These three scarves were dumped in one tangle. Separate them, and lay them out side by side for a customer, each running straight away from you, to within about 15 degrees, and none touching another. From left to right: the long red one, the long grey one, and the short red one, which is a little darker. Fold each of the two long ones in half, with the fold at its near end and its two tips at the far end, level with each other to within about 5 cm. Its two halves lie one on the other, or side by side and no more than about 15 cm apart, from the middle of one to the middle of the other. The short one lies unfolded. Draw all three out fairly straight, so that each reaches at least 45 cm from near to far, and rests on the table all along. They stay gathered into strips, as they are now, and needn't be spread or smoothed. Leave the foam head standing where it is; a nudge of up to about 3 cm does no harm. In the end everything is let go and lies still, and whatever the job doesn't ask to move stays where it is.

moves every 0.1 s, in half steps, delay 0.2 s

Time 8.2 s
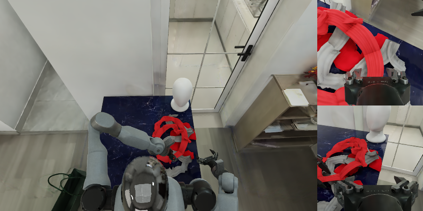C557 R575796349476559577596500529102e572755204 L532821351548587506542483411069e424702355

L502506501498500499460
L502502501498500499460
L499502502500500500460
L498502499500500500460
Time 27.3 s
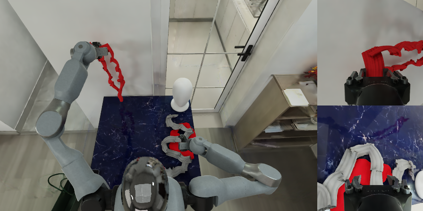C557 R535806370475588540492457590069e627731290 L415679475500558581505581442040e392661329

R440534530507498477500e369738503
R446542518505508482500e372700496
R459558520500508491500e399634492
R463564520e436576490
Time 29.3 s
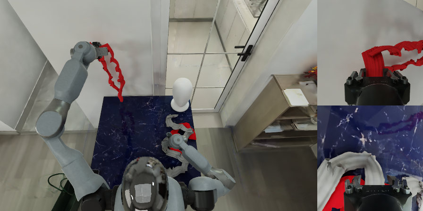C557 R520830384488590541479457588059e594777292 L415679475500558581505581442040e392661329

R500500500502500501460
R498498499500500500460
R498498499500500500460
R497498501500500500460
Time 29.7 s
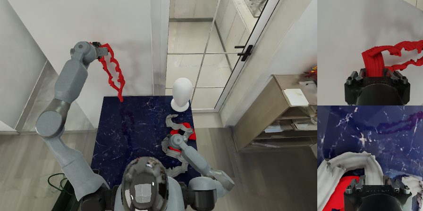C557 R520831384487590541480457588042e592778291 L415679475500558581505581442040e392661329

hold
hold
hold
hold
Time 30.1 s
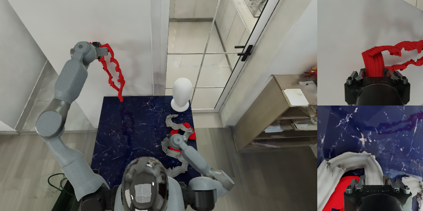C557 R520830384487590541480457588042e592778291 L415679475500558581505581442040e392661329

R498464499
R497428501
R496404509
R497404510
R495406513
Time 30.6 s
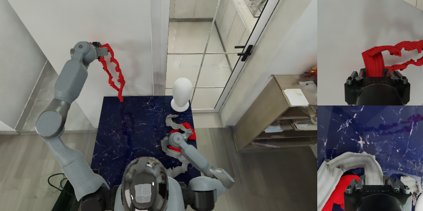C557 R519820383487591540480458589042e594775297 L415679475500558581505581442040e392661329

R495406518
R497406528505486489490
R496408534509474478490
R493410546511470474490
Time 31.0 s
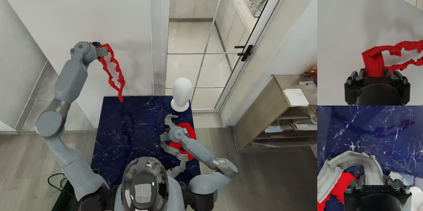C557 R517802385487591540476458588042e599762312 L415679475500558581505581442040e392661329

R491412549509470473490
R489412553509470473490e492360588
R487412556509470473490
R486412555510470476490
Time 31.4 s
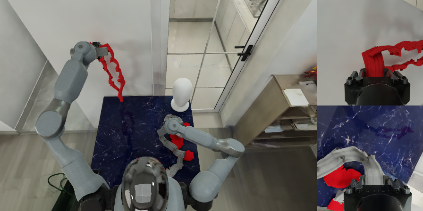C557 R514785393494591542451461577042e602735332 L415679475500558581505581442040e392661329

R484412555508472475490
R482412554509474478490e469390540
R482410558511474479490
R483410556512476481490
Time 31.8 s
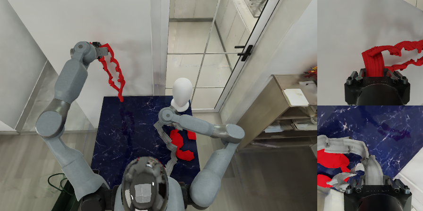C557 R510771401499589545431466564042e597716342 L415679475500558581505581442040e392661329

R478410554511478483490e469420518
R477408555512478486490e469418513
R478406558513476484490
R478410556511478483490
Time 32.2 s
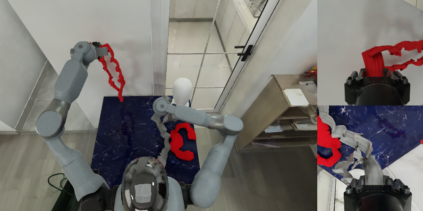C557 R506753412501586552417472548042e590700347 L415679475500558581505581442040e392661329

R478412554510478485490
R478408554512478486490e468424497
R477406555512478486490e469416491
R478406561513478484490
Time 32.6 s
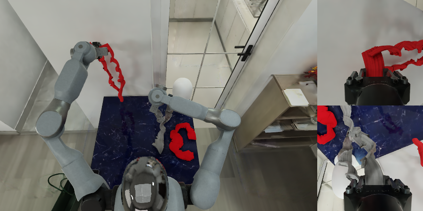C557 R500734423501581559406480528042e583687349 L415679475500558581505581442040e392661329

R476414562513478484490
R476428562512476481490
R477438560511476479490e454440490
R478448561510476476490e452440489
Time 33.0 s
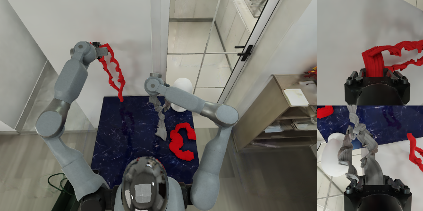C557 R496719434500576565401490512042e576676348 L415679475500558581505581442040e392661329

R482448563512476472490
R479458563511476474490
R478464565510476476490
R490476542506486487490e469480495
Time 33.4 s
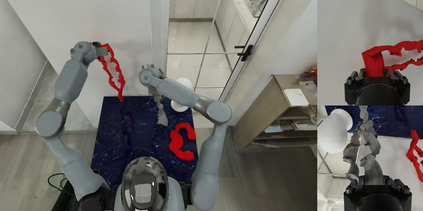C557 R490709446500571571401508492042e567667347 L415679475500558581505581442040e392661329

R493480541507488486490e471478495
R490474555513482478490
R490486538510488485490
R498490535509490487490
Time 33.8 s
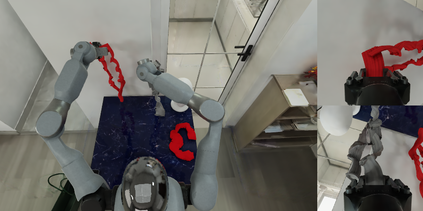C557 R486703456499566575405522479042e560664347 L415679475500558581505581442040e392661329

R497488541511488483490e465462480
R500486540512490481490e462468483
R503488526508494488490
R503492521505496494490
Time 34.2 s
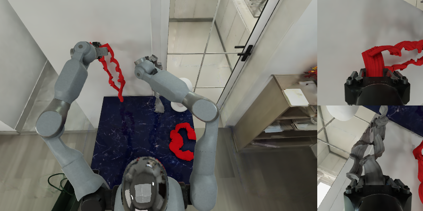C557 R484701464499560580411536472042e553660345 L415679475500558581505581442040e392661329

R500492522506494492490
R499496520504494491490e479488494
R499500515504496493490e479486492
R503490517505498494490
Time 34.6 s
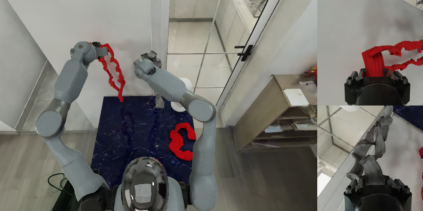C557 R483701468499557582415542469042e550658345 L415679475500558581505581442040e392661329

R502492514503496495490
R500496513502496496490
R503498513502498496490
R501498512502498496490e486490493
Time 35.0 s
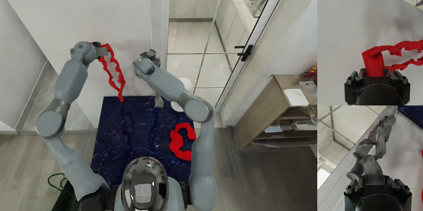C557 R483699471498555584417546468042e547657344 L415679475500558581505581442040e392661329

R501498507e488490492
R503494504
R504496502
R502496501
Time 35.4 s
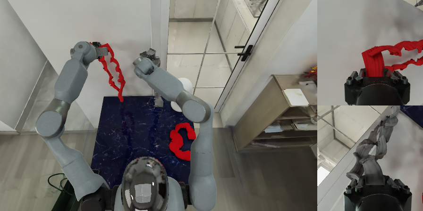C557 R483699472499554584419548468042e545656343 L415679475500558581505581442040e392661329

hold
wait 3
R504512500500490487490 L509516500
R508524497497480474490 L518530500
R513536493496478469490 L525542499
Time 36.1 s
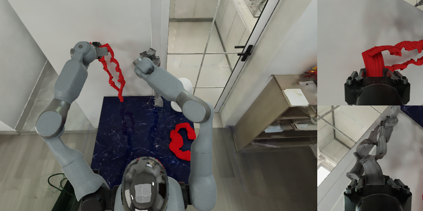C557 R483699472498554584420549467042e545656343 L415679476500558581505581442040e391661329

R514534494496478469490 L528544498
R512536495496478469490 L526542497
R513534496496478469490 L526542497
R508534493496478469490e483486489 L526542497
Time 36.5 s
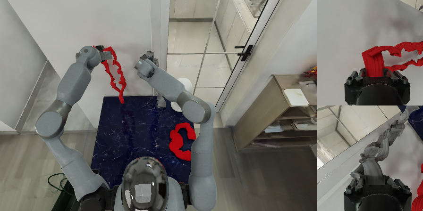C557 R485705471497556583438564454042e545654342 L419685475499558582505581442040e390663329

R510532494496478467490e487490491 L525542499
R507532495496478467490 L521540497
R504534493496478469490 L518538496
R496536489495476470490 L511536492e496498496
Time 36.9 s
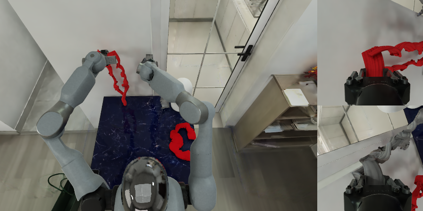C557 R487711471497559580466575443042e543652340 L424694475500558581505581442040e389665330

R494536486495476470490 L507536490e495496493
R476542477496480473490 L481536479497502501490
R457550465494480477490 L464540469496502500490
R454546466492484485490 L464534473
